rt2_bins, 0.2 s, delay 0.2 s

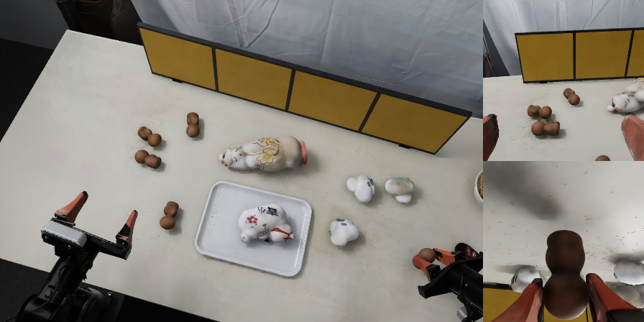R 290 -398 70, 51 45 -73, -66 75 0, 37. L 184 282 201, 99 -8 -13, -9 -99 -5, 100. Camera -8 -48 985, 42 11 -90, 26 -97 0

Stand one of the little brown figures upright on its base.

0 128 128 124 128 128 128 174 128 128 128 128 128 128 0
